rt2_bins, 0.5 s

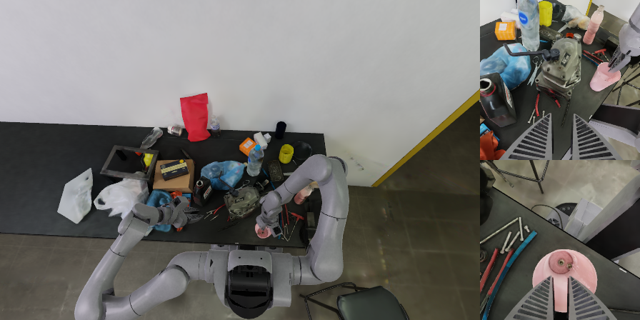R 257 -91 148, -1 -1 -100, -51 86 0, 19. L 258 239 330, 29 -51 -81, -76 -64 12, 26. Camera -97 23 1524, 48 2 -88, 4 -100 0

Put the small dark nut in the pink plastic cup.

0 165 122 172 127 128 129 204 128 128 128 128 128 128 198
